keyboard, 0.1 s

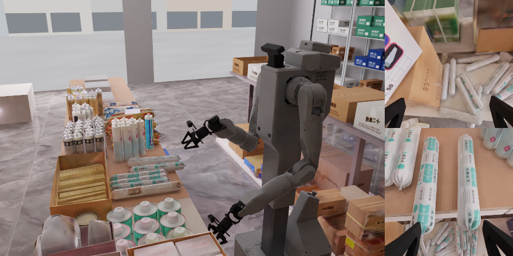R -42 752 1784, -82 53 -20, -23 0 97, 66. L 94 1172 1494, -69 63 -36, -33 16 93, 89. Base. Camera 874, 0 34 94, 100 0 0

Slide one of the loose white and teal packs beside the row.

R> z2 B 2 4 0.0
